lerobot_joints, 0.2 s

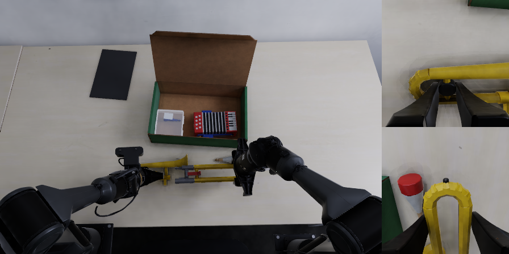R joints 32 95 -48 13 44 109, 220 -123 72, -1 18 -98, -100 -8 -1, 55. L joints -42 93 -25 41 20 -85, 210 181 23, 33 3 -94, 10 -100 0, 22. Camera 9 -2 911, 39 3 -92, 5 -100 -1
{"right_j1.pos": 32.2, "right_j2.pos": 95.3, "right_j3.pos": -47.9, "right_j4.pos": 12.9, "right_j5.pos": 44.3, "right_j6.pos": 109.0, "right_grip.pos": 55, "left_j1.pos": -42.2, "left_j2.pos": 92.9, "left_j3.pos": -25.5, "left_j4.pos": 40.7, "left_j5.pos": 19.6, "left_j6.pos": -85.3, "left_grip.pos": 22}

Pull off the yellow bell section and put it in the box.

{"right_j1.pos": 31.0, "right_j2.pos": 98.2, "right_j3.pos": -58.5, "right_j4.pos": 12.2, "right_j5.pos": 52.5, "right_j6.pos": 109.2, "right_grip.pos": 14, "left_j1.pos": -42.2, "left_j2.pos": 92.9, "left_j3.pos": -25.5, "left_j4.pos": 40.7, "left_j5.pos": 19.6, "left_j6.pos": -85.3, "left_grip.pos": 0}
